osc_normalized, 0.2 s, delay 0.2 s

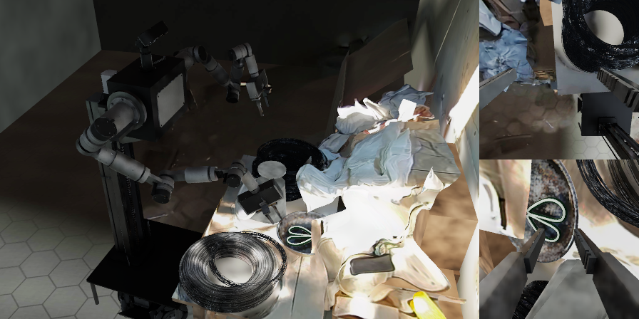R 563 -86 125, 46 19 -87, -80 -34 -50, 33. L 330 481 294, 30 1 -95, 1 -100 0, 92. Camera 913 -1474 1389, -28 78 -56, 94 34 0

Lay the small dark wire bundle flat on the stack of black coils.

[-0.007, -0.027, -0.002, 0.011, 0.010, 0.015, 0.27, -0.001, 0.004, 0.008, -0.002, 0.004, 0.001, -1.00]
